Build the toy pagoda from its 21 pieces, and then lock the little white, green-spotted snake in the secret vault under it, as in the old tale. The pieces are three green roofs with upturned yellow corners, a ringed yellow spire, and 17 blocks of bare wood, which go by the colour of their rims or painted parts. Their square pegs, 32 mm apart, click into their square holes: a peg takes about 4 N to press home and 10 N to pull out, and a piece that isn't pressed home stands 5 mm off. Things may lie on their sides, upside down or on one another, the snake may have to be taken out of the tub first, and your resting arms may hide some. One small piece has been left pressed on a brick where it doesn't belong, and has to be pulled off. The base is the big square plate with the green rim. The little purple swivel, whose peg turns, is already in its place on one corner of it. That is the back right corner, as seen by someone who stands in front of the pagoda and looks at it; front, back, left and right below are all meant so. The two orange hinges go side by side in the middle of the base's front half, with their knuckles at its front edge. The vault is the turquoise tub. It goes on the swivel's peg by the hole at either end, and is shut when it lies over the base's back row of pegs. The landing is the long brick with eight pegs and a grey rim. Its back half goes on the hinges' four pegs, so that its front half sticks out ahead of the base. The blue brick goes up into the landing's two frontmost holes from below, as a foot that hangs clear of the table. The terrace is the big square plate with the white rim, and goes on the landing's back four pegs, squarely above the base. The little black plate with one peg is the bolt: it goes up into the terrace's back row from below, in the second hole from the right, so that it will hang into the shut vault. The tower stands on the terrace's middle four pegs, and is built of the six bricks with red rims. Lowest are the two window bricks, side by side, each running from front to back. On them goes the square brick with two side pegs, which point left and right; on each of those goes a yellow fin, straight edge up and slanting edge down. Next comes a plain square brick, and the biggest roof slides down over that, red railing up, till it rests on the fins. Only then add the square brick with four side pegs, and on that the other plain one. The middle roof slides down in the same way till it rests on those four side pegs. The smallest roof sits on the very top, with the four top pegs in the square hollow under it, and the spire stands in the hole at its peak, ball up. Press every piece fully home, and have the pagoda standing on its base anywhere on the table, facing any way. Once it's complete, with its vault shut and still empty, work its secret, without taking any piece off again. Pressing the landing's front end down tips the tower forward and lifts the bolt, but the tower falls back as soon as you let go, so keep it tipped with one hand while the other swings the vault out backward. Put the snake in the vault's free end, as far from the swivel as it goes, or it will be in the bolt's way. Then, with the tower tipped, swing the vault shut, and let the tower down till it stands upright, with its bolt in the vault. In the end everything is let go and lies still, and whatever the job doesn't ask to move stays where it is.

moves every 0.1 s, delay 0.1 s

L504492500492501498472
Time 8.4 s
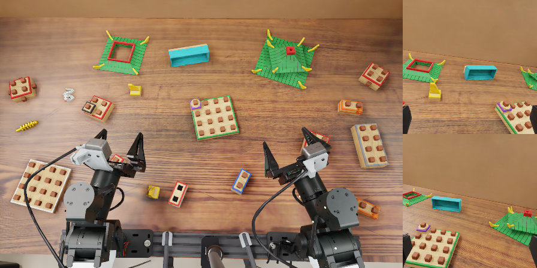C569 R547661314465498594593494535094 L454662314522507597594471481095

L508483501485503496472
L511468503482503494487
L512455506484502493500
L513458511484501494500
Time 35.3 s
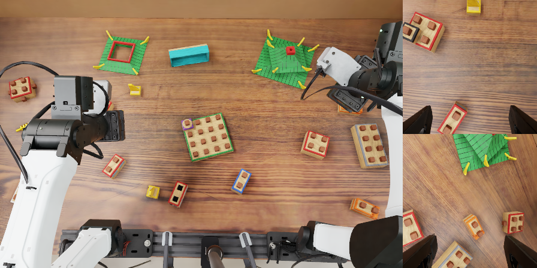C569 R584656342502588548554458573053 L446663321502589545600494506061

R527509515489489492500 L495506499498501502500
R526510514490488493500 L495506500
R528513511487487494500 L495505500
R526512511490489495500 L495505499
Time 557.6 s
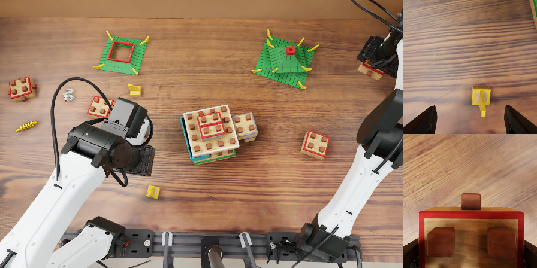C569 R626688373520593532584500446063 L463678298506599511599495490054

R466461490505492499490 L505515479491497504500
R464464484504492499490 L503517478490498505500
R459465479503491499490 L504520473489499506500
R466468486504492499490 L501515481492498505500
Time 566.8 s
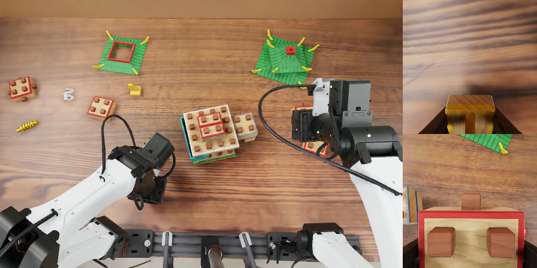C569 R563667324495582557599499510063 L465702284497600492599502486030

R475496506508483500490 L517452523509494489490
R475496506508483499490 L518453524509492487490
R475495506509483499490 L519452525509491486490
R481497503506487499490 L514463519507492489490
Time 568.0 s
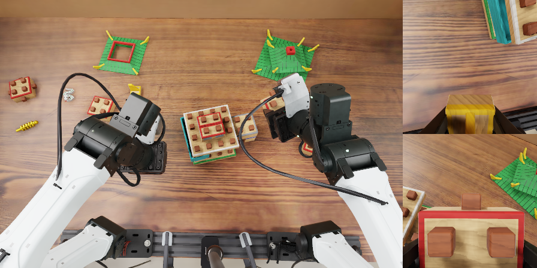C569 R544662332471563572588489545063 L476667297524597509597476500030

R481495498507488499490 L506457506508493488490
R479494498509487499490 L504454503507493488490
R475492497511485499490 L505444504509493486490
R482494496507488498490 L504455504508494488490
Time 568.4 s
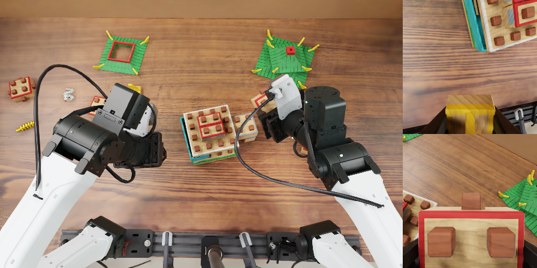C569 R538659333463556574583484553063 L477656299533593516594466504030

R482495495507488498490 L503456500507495488490
R479493495509487499490 L501454496506495488490
R475491494511485499490 L502444496509494486490
R482494494508488499490 L502455497508495488490
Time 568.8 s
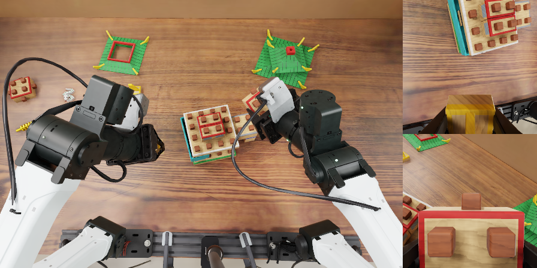C569 R532657333456549575577478560063 L477644299541589522590457506030

R481493492509488498490 L502456494507494487490
R478491491511486498490 L501455491505493485490
R476490491512486499490 L501452490506493484490
R474489488514484499490 L503460491502490482490
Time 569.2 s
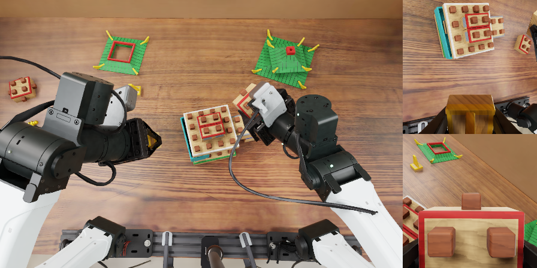C569 R526654332447541574569470565063 L477632298549582529584447508030

R471488485516482498490 L506472493497488481490
R469486480518481498490 L507482495492486479490
R469486478519480498490 L508485497490486478490
R471487476519481498490 L508489496488486478490
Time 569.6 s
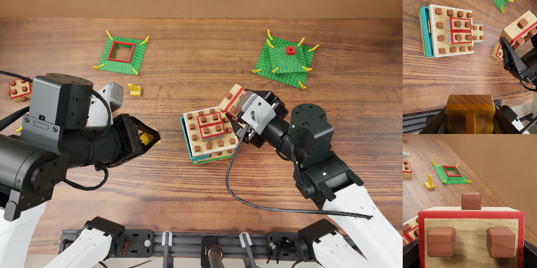C569 R516648328435528571558458569063 L478625297558574533573434520030

R472487475520481499490 L509494496486487478490
R473487472520481499490 L509495496485487478490
R475487470520482499490 L508494496484487478490
R477487468521483499490 L508493495484487478490
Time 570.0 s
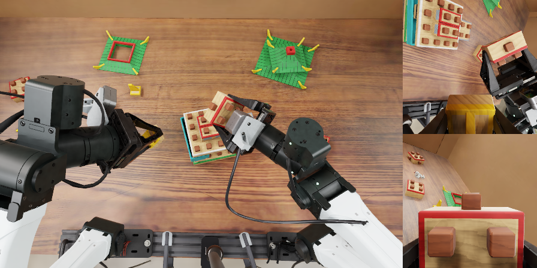C569 R507642321423512562546443568063 L479625298566567533556426538030

R480487469520484500490 L507493496484488479490
R486493478514488499490 L506494495488492484490
R492498488508493498490 L511496499489493485490
R496501494504496498490 L515498502489493485490
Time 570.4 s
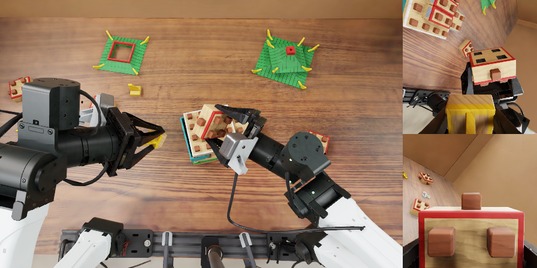C569 R501637313415501552537431562063 L480624299573560532538425554030

R497500496503498499490 L512499500490494488490
R497500497502498499490 L512500498491496492490
R497500497 L512499499495498495490
R498500498 L511500500497498496490
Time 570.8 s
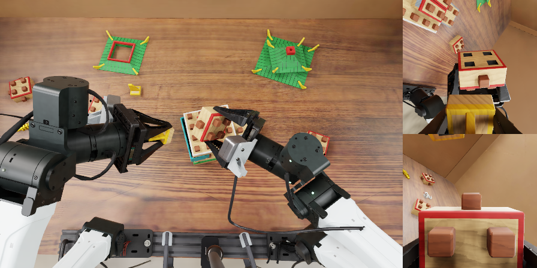C569 R500637312414501551536430562063 L484625301577556531528426562030

R498499498 L507502502498498498490
R498499498 L505503503498497499490
R498499498 L506502503
R498499498 L506503504
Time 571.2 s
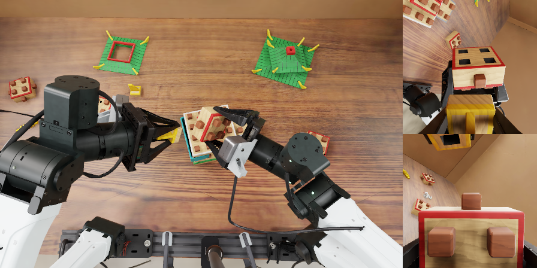C569 R500637312414501551536430561063 L487625302578554530527426562030

R498499498 L504503503
R498499498 L501502502
R498499499
hold
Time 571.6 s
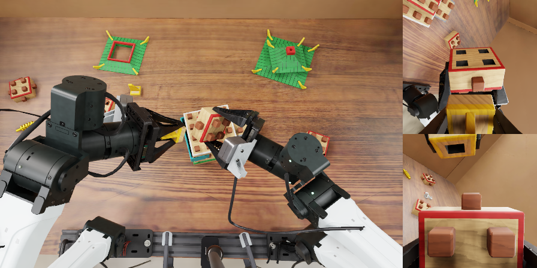C569 R500637312413501550535429561063 L489626302578554531526426563031

hold
hold
hold
hold
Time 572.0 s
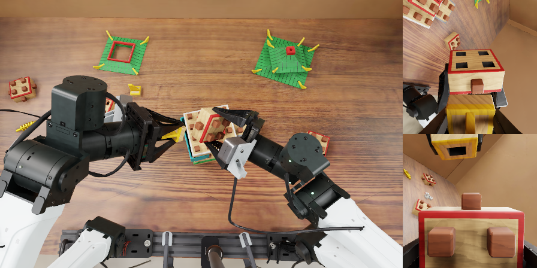C569 R500637312413501550534429561063 L488626302578554532525427563031

hold
L505502502
L509504504
L508504503
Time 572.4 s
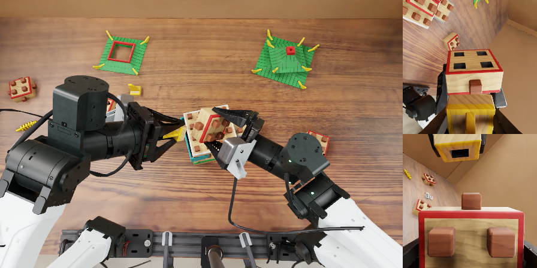C569 R500637312413501550534429561063 L490626303578554532525426562031

L506505503499500500490
L506504504
L506504504
L505504503
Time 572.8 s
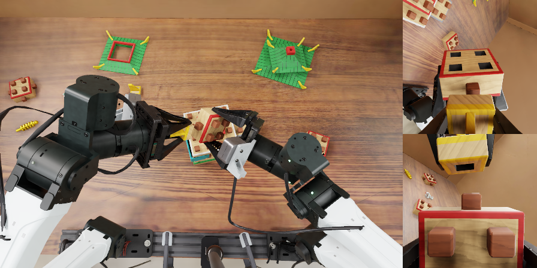C569 R500638312413501550534429561063 L492627304578554531526426562031

L505504502
L505503502
L504503502
L502502502
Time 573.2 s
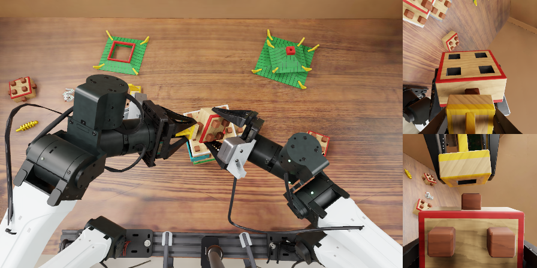C569 R500638312413501550534429561063 L495629305578554531526427563031

hold
hold
hold
hold
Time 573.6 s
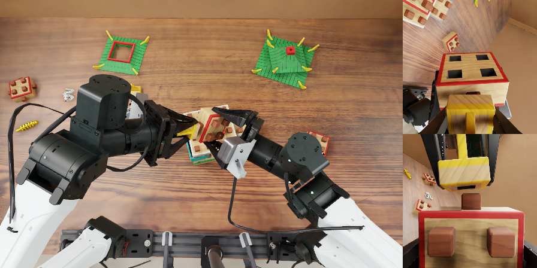C569 R500637312413501550534429561063 L495629305578554531526427563030

hold
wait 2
L500500501501500499490
L501501502
L502502501
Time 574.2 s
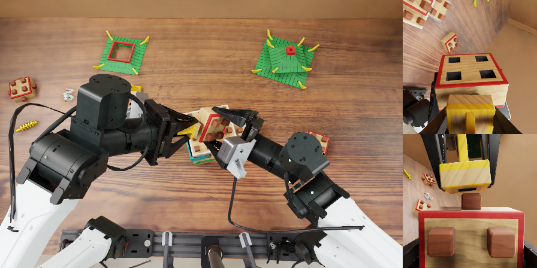C569 R500637312413501550534429561063 L495629305578554531525426563030

L502502501
hold
hold
hold
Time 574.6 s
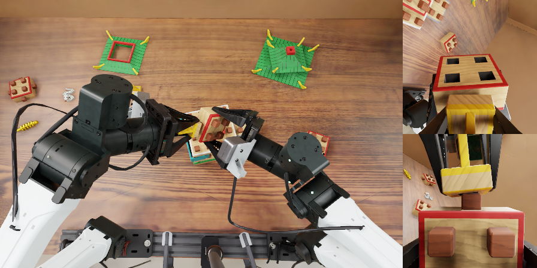C569 R500637312413501550534429561063 L496629306579553532525426562030

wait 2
L501500500
L503498500
L505496500
L506494499
L505492499
R500499498 L504491499
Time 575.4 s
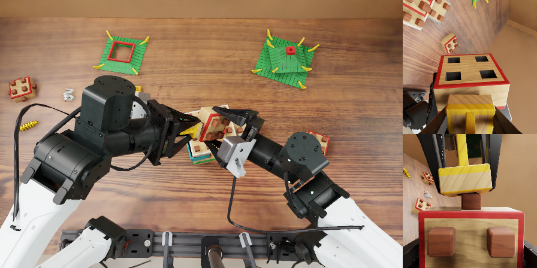C569 R500638312414502551535429561063 L496630306578554532525426563030

R499499498 L503490498501502498490
R499499498 L503490498501502498490
R499499498 L503490498501502498490
R499499498 L503490498501502498490
R499499498 L503490498501502498490
R499499498 L503490498501502498490
R499500497 L503491498501502498490
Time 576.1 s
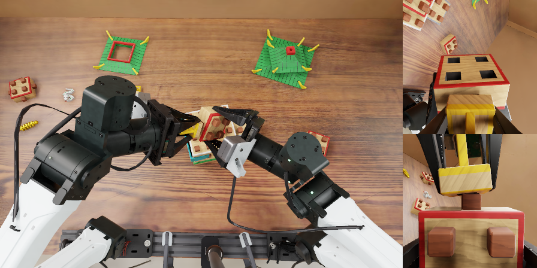C569 R500637312414501551535429561063 L496629306577554533525426563030

R499501497 L503492498501502498490
R500501498 L503493498
R500501498 L502495498
L501495499
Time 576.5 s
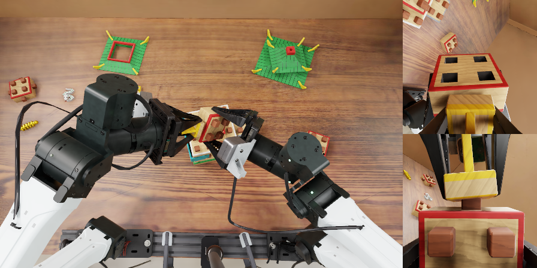C569 R499637312413501550534429561063 L497629306578554532525427563030

L501496500
L501496500
L502496500500500501490
L502497500500499504490
L502496500500498506490
L502497501499498507490
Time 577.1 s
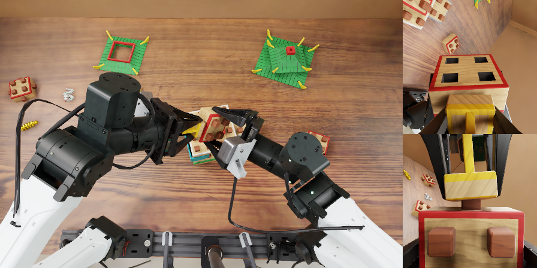C569 R499637312413500549534429561063 L497629306576557532527428564030

L502499502499497507490
L502500502499497507490
L502501502500498505490
L502501502
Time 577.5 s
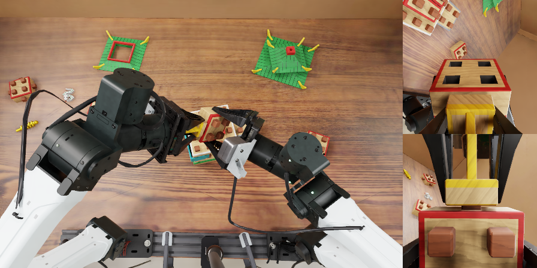C569 R500637312413501550534429561063 L498630306570564532532432566031

L502500502
L501500501
hold
hold
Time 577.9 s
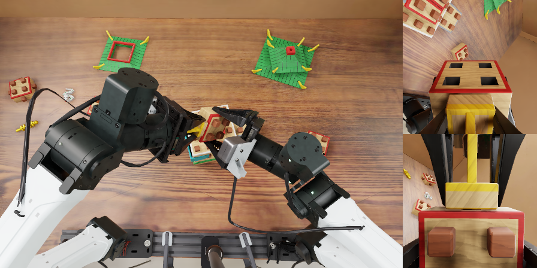C569 R500637312413501550534429561063 L498630306569565533533432566030

hold
R498496497502498501490 L502504501499500501490
R497491494503497502490 L503509502498500501490
R496489492503496502490 L503512502497500502490
R495486490504495503490 L503514501496500502490
R494484488505494503490 L502515501496500503490
R494482487505493503490 L502514500496500502490
R493480485506492504490 L502514501496500502490
R492477483507491504490 L502514501496500502490
R492476483507491504490 L502514501496500502490
R492476483507491504490 L502514500496500502490
R492476483507491504490 L502514500496500502490
R492476483507491504490 L502514501496500502490
R492476483507491504490 L502514500496500502490
R492476483507491504490 L502514500496500502490
R492476483507491504490 L502514501496500502490
R492476483507491504490 L502514500496500502490
R492476483507491504490 L502514500496500502490
R492475482507490505490 L502515501496501502490
R491474481508490505490 L502516501496502501490
R491473480508489505490 L503516501495503501490
R491472479508489505490 L503518500495504500490
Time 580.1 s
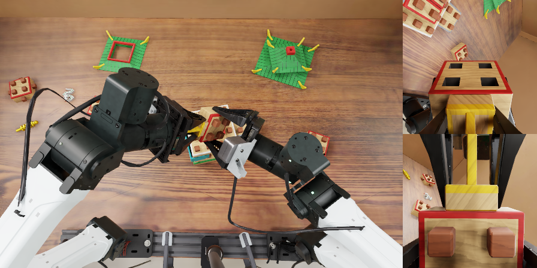C569 R500637312413500550535429561063 L499630306569565533532432566031

R491472479508489505490 L503518500495504501490
R491472479508489505490 L503518500495503501490
R491472479508489505490 L503518500495503501490
R491472479508489505490 L503518500495503501490
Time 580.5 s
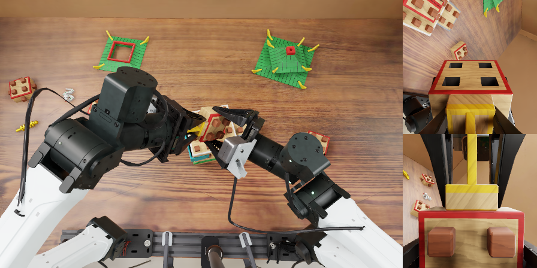C569 R500637312413500550535428560063 L499630306570564532532432566031

R491473479507489505490 L503519500495503501490
R490473479507489505490 L503519500495503501490
R490473479507489505490 L503519500495503502490
R490473479507489505490 L503519500495502502490
R490471477508488506490 L503520500495502503490
R489469476509487506490 L503521501494502504490
R489467474509486506490 L503523501494501505490
R488464473510485507490 L503524501494501506490
R488464473510486507490 L503524501494501506490
R488465473509485507490 L503523501494501506490
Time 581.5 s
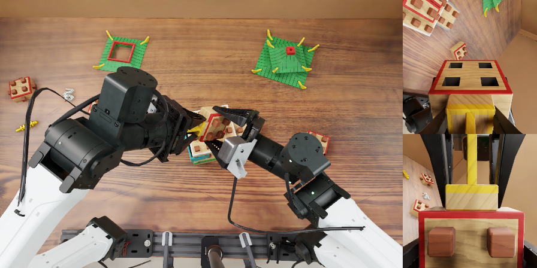C569 R500636312414500550535428560063 L499630307570564532533432565031

R488465473510485507490 L503523501494501506490
R488465473509485507490 L503524501494501505490
R488466473509485506490 L503524501493501505490
R488466473509485506490 L502525501493501505490
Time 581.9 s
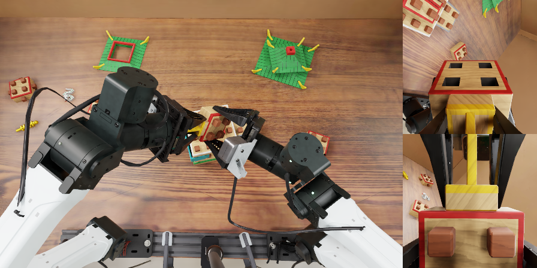C569 R500636312414500550535428560063 L499630307569564532533432565031

R488466473509485506490 L503525501493501505490
R488465473509485506490 L503524501493501505490
R491473479507489505490 L502519501495501504490
R493481485505492504490 L502513501496501503490
R496488491503495502490 L501508500498500502490
R498496497501498501490 L501503500499500500490
R498495497 L501503500499500500518
R498495496 L501503500499500501518
R498495496 L501504500499500501516
R497496495501497501490 L500503501
R497496495502497501490 L500502501
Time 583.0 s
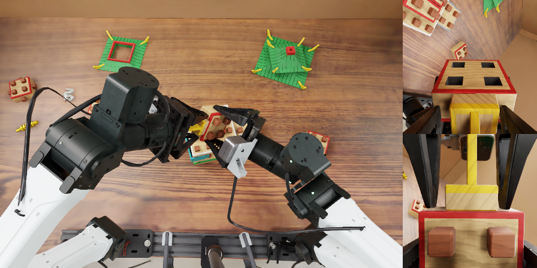C569 R500636312414499551536428559063 L499630306569565532533432565047

R497496495502497501490 L500502501
R497496495501497501490 L497497499501500500500
R497496495501497501490 L493491497
R497496495501497501490 L487486494
R497496496 L482482492
R499497499 L478476491503500499500
R501499502 L477472491505501498500
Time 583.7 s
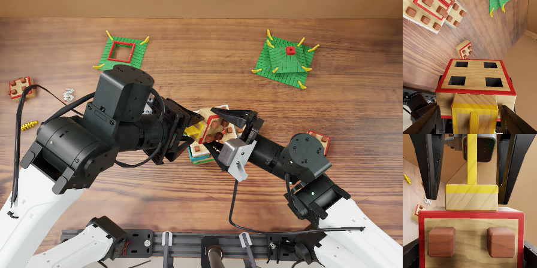C569 R499635310412498547534428560063 L496628304568567529534435568048

R501499503 L474469491505500498500
R502499504 L472468492504500499500
R500500508495503500490 L479479510501497502500
R499501511489504500490 L487493527499495504500
